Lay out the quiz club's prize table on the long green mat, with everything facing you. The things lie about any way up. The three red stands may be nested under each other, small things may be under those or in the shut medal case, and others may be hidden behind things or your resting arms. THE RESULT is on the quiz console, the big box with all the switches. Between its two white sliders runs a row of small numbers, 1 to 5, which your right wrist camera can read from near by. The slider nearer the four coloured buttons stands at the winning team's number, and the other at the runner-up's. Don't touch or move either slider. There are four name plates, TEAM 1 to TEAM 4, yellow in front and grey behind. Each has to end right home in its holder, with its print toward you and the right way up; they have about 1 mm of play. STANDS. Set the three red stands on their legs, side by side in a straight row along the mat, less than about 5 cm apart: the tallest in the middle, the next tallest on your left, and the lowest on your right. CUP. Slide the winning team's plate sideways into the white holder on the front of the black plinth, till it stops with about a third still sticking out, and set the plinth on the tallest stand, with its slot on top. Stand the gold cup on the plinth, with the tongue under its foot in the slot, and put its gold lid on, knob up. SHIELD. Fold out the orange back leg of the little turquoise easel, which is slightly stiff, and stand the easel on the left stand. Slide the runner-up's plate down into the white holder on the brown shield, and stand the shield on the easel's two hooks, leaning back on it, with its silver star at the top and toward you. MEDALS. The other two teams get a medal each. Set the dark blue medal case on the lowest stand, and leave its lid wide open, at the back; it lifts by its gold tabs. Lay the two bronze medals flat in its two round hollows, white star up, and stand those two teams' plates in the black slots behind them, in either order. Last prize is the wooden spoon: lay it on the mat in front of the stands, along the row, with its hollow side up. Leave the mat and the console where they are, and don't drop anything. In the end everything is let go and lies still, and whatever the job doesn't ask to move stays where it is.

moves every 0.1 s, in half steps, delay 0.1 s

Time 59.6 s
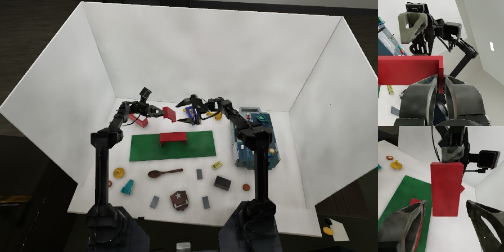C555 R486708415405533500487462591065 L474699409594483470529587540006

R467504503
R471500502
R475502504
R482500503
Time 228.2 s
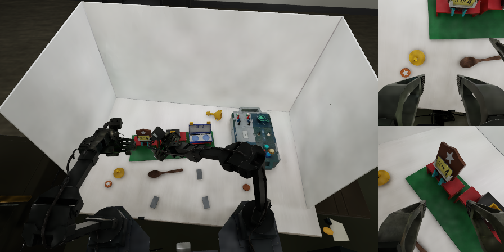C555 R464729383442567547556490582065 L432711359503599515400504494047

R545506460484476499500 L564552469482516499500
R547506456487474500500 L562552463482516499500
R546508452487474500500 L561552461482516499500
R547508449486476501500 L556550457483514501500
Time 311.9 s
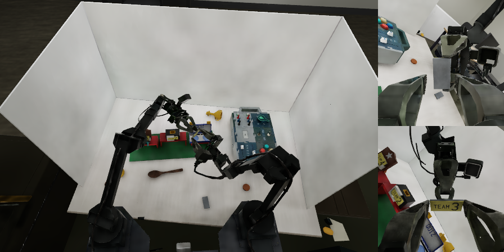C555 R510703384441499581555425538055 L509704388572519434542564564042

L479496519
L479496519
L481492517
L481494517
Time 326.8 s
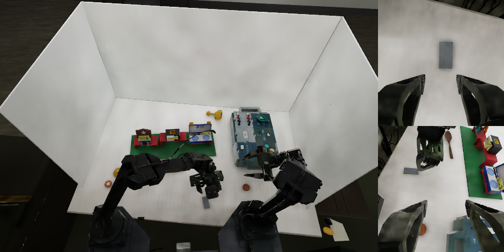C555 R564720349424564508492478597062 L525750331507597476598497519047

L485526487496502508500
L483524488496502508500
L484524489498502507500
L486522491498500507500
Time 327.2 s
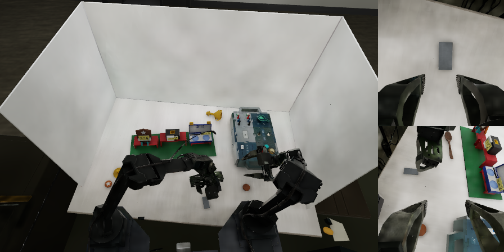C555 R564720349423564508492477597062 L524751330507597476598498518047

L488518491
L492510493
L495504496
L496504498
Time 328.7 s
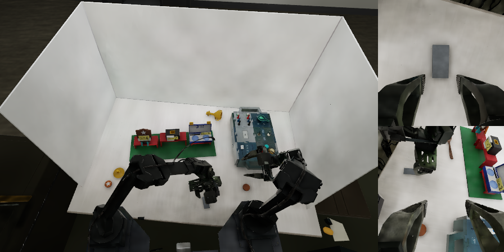C555 R564720349423564508492477597062 L523760328504597474598500519047

L499512496
L501512494
L499514496
L501516494
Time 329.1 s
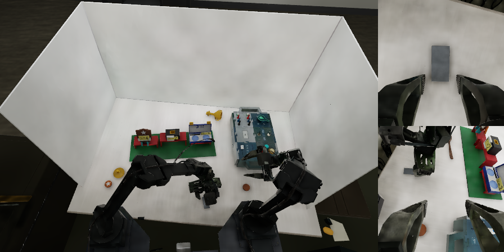C555 R564720349423564508492477597062 L523762327504597474598500519047

L499510496
L499506496
hold
L499504498
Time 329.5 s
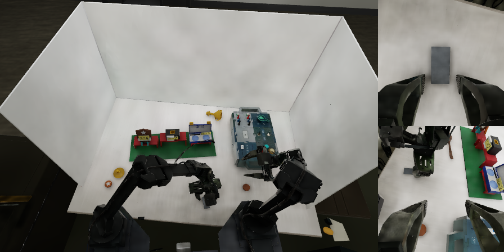C555 R564720349423564509492477597062 L523764327505597474598500519047

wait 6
L499504496
hold
L498504497
L499502496
hold
hold
L500500497
L499500498
L500500497499502498460
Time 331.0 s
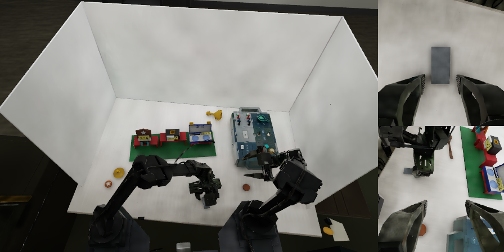C555 R564720349423564509492477597062 L523764327505597474598500518047

L499498496500502500460
L499500498500502500468
L500498500500500500474
L500500500500502500474
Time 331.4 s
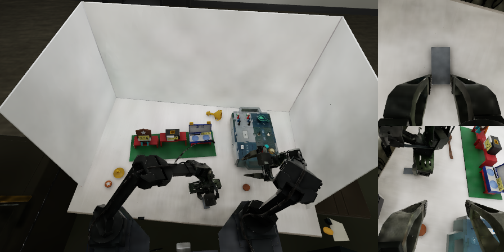C555 R564720349423564509492477597062 L523764327505596474598500518028

L500500500500502500474
hold
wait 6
R484490515499504508500 L500484500
R464480532499508518500 L498468501
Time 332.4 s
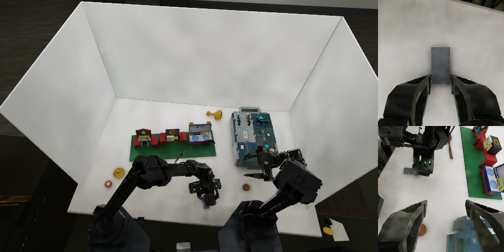C555 R563720350423563509493477597062 L523764326504596474599500517028

R451472548498510527500 L504440509499494498490
R444466555498510530500 L509416516496490495490
R461474545499508521500 L511426517496492495490
R461470548498508524500 L512440536488482491490
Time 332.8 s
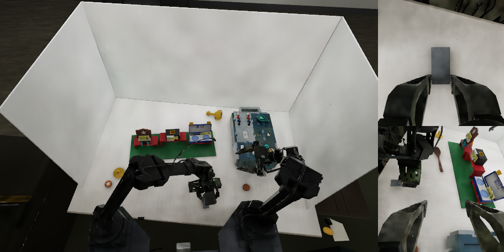C555 R555716356415552512501479598062 L522757325503596471599502517028

R455464552496510528500 L511450554481472489490
R464472542499508521500 L508460550486476491490
R461470545497508522500 L507462555481476489490
R457464553495510529500 L510462555477474487490
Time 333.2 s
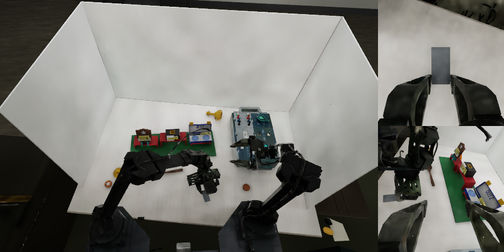C555 R549712363409539516509481598062 L522751331509592463596502528028

R466470541497508522500 L510472543483478488490
R466468541497508522500 L504472555482476486490
R459464549493510528500 L508466560478474481490
R469472539496506521500 L506458574473470478490
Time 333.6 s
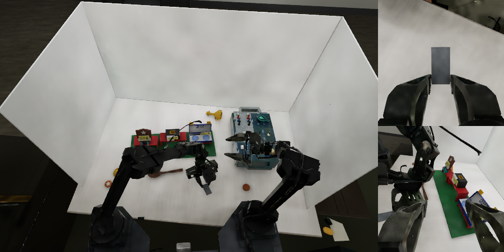C555 R542707370406526520518487598062 L523747338520586453592500539028

R483482521500502510500 L500454586473468475490
R496490511 L498448590477470473490
R499492508 L497448585478472471490
R500494507 L497460562484480479490
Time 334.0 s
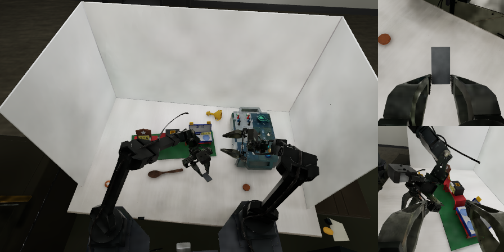C555 R539705373404520522520490597062 L522741350539574445584495553028

R500494507 L495458562487480480490
R499496506 L492452569486480475490
R501496504 L491456564489482476490
L483454573492480476490
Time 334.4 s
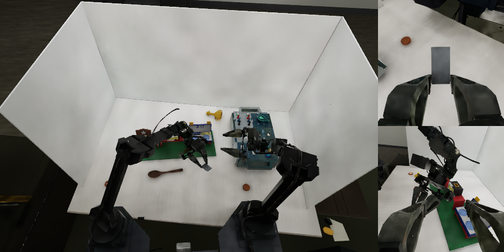C555 R540704373404520522520489597062 L521735359552564443578492562028

L482448575492480473490
L481450570493482475490
L475448572494482472490
L472448575494480472490
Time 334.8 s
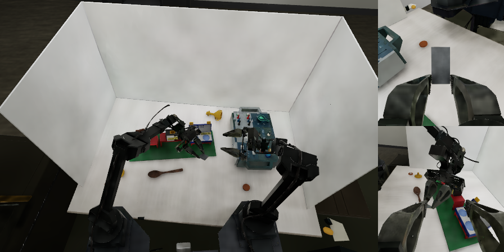C555 R540704374404520522520489597062 L518729369565553445570486570028

L469448574495482474490
L462446572497482472490
L459444572498482471490
L460446569499482473490
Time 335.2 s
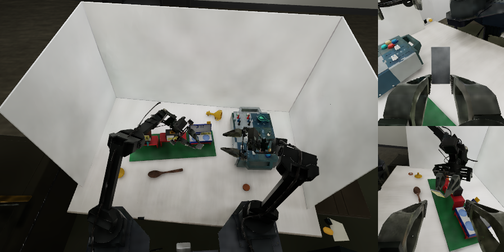C555 R539704374404519522520489597062 L512723380577540450561479576028

L469458552500488480490
L473464543502490483490
L475462537502490483490
L475462537503490485490
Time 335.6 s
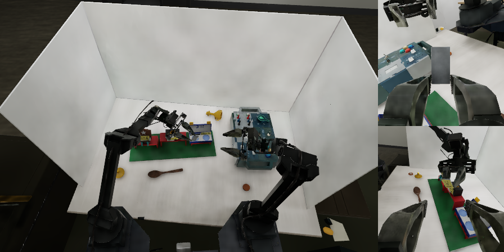C555 R539704374404519522520489597062 L507718387583531454554474580028

L472466536502490486490
L476470534503492488490
L481472527503492490490
L482474526504494492490
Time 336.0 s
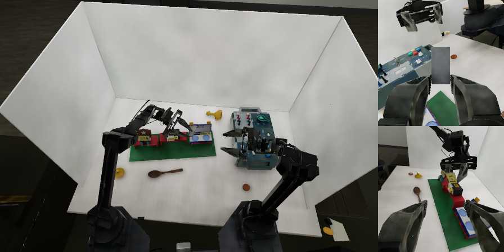C555 R539704374404519522520489597062 L504715390587526457549471582028

L484474525503494490490
L482474526503492490490
L483474523501494492490
L486476521504494495490
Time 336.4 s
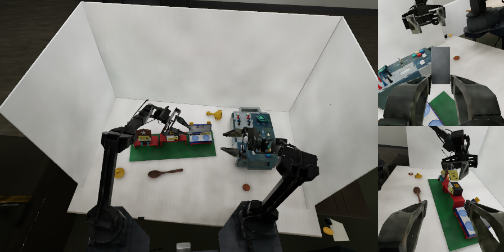C555 R539704374404519522520489597062 L503714392588523458547469583028

L488478517504496495490
L491482514502496496490
L491482514503496498490
L489484516503496498490
L491484514503496498490
